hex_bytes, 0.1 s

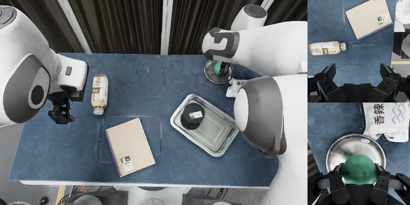R 298 807 481, -1 100 0, -27 -1 -96, 57. L -237 561 215, 0 100 -3, -5 -3 -100, 85. Camera 854, -1 93 37, 100 1 0

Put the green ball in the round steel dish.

800802810800800800CE2800800800800800800002
